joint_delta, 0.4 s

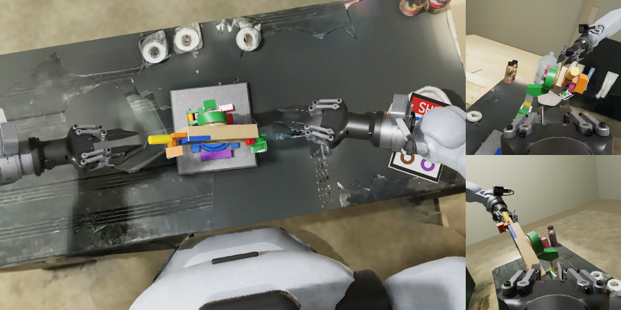R joints 14 8 -92 110 70 21 -34, 353 -137 383, 36 89 -29, 88 -42 -21, 27. L joints 18 -15 48 -94 -67 -8 57, 359 146 378, 4 -95 -30, -94 -14 31, 27. Camera 118 1 1500, 16 -3 -99, -18 -98 0

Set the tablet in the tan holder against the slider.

R411519451410623657439499 L479539477471546423524499
